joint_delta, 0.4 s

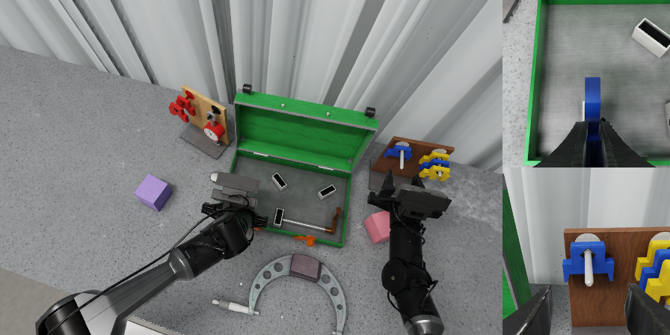R joints 10 103 -68 26 -23 -20, 543 -221 161, 98 6 -18, 6 -100 0, 51. L joints -37 105 -85 27 50 -55, 401 111 86, 58 2 -82, 5 -100 1, 10. Camera 156 12 807, 43 13 -89, 29 -96 0

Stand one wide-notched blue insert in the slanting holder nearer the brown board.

R492556415503522491501 L499507520513481479490
